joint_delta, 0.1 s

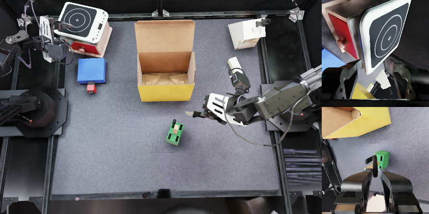R joints 27 -19 29 -29 59 145, -72 -126 212, 18 48 -86, -25 -82 -52, 9. L joints 86 -38 64 -65 39 159, 255 333 161, 53 -61 -59, 63 -18 75, 52. Camera -285 9 1010, 29 0 -96, -2 -100 -1

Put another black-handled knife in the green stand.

R506504507495485513491 L500500500500500500501
